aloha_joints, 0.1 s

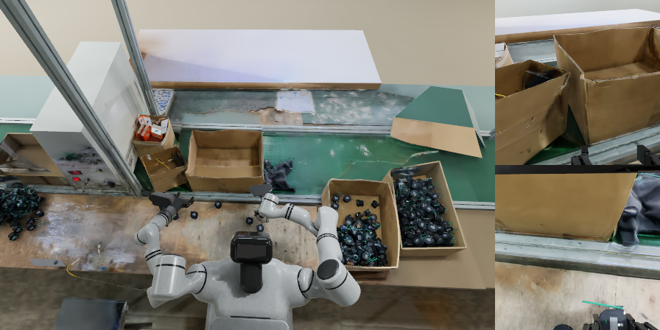R joints 60 110 -131 -74 -139 -78 239, 380 -46 36, 27 4 -96, 13 -99 -1, 34. L joints 2 -121 58 95 126 65 -131, 421 328 111, 77 -21 -60, -28 -96 -2, 66. Camera -152 6 1323, 53 2 -85, 3 -100 0
[0.027, -2.110, 1.007, 1.656, 2.195, 1.131, -2.281, 1.00, 1.051, 1.913, -2.278, -1.293, -2.432, -1.364, 4.172, 0.52]

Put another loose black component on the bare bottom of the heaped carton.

[0.027, -2.110, 1.007, 1.656, 2.195, 1.131, -2.281, 1.00, 1.059, 1.894, -2.285, -1.312, -2.417, -1.375, 4.180, 0.00]
